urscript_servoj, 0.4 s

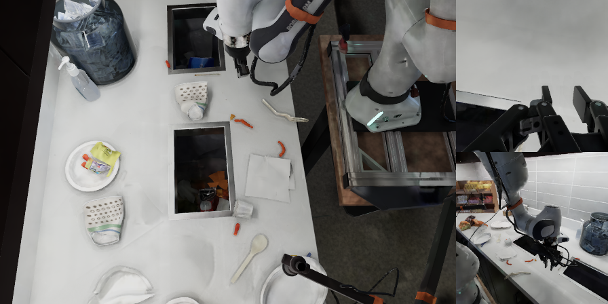R joints 15 2 -27 -153 -6 153 -21, 394 -91 60, -6 -6 -100, -24 97 -4, 31. Camera 431 499 904, 0 -36 -93, -100 0 0
servoj([0.2701, 0.0423, -0.4736, -2.6732, -0.1021, 2.6774, -0.3610])
rq_move(166)

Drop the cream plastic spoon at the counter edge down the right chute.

servoj([0.2949, -0.0738, -0.4507, -2.7996, -0.2331, 2.7137, 0.2034])
rq_move(169)
